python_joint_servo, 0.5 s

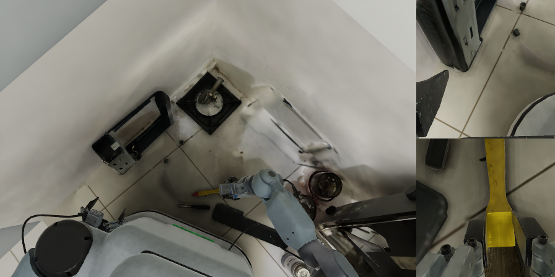R joints -44 58 -38 77 -21 3 -54, 214 -43 15, -26 43 -87, 85 52 0, 24. L joints 163 -71 -39 -125 -19 -19 -4, 34 297 266, 70 0 -71, 0 -100 0, 101. Camera 202 10 1358, 15 6 -99, 37 -93 0
right.servo_j([-0.763, 1.005, -0.663, 1.346, -0.360, 0.050, -0.948])
right.gripper.move(0.024)
left.servo_j([2.837, -1.243, -0.680, -2.188, -0.332, -0.336, -0.075])
left.gripper.move(0.101)

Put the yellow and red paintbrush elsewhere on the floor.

right.servo_j([-0.779, 1.013, -0.643, 1.337, -0.380, 0.066, -0.949])
right.gripper.move(0.044)
